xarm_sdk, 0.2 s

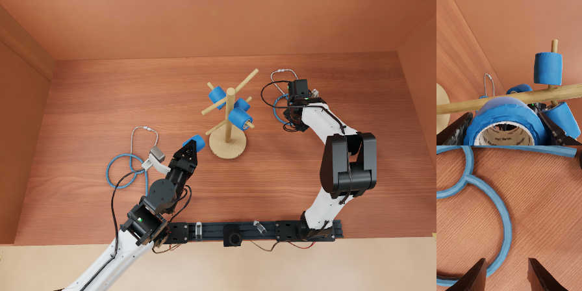R 412 -279 57, 27 -31 -91, -76 -65 -1, 33. L 243 120 254, 93 -34 -17, 5 -33 94, 47. Camera 26 32 905, 32 1 -95, -2 -100 -2
right.set_servo_cartesian([411.7, -279.2, 56.6, -179.5, -24.0, -50.0])
right.set_gripper_position(299)
left.set_servo_cartesian([242.8, 119.6, 253.7, 100.0, -16.8, 67.2])
left.set_gripper_position(424)

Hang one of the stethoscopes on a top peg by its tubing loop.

right.set_gripper_position(292)
left.set_servo_cartesian([247.5, 116.7, 256.1, 99.2, -16.1, 66.5])
left.set_gripper_position(285)
